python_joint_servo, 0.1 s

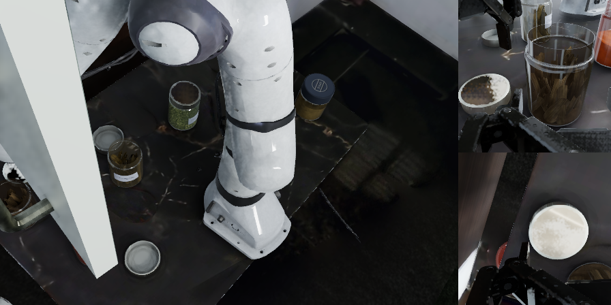R joints 49 15 -7 -138 5 153 -84, 372 29 65, 0 0 -100, -87 -50 0, 88. L joints -8 28 15 -143 -65 97 -8, 297 136 66, -31 -90 -30, -94 33 0, 88. Camera -227 121 1004, 29 -44 -85, -67 -73 15
right.servo_j([0.859, 0.261, -0.126, -2.405, 0.089, 2.675, -1.464])
right.gripper.move(0.088)
left.servo_j([-0.136, 0.489, 0.265, -2.492, -1.135, 1.700, -0.140])
left.gripper.move(0.088)

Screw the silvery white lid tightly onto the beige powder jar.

right.servo_j([0.860, 0.281, -0.121, -2.390, 0.087, 2.675, -1.468])
left.servo_j([-0.136, 0.493, 0.262, -2.490, -1.139, 1.700, -0.137])
